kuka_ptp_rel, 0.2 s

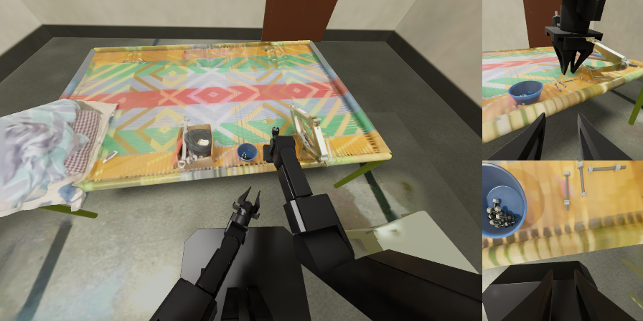R joints -13 -4 10 -79 2 -13 80, 544 -134 115, 22 -1 -98, -4 -100 0, 22. L joints -16 5 -27 71 -10 5 30, 401 -47 113, 90 -44 0, -44 -90 0, 35. Torso joints 120. Base. Camera 216 25 699, 48 -4 -87, -3 -100 3

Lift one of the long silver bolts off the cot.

SET_base({forward 9.9, left 1.8, turn_left 0.00})
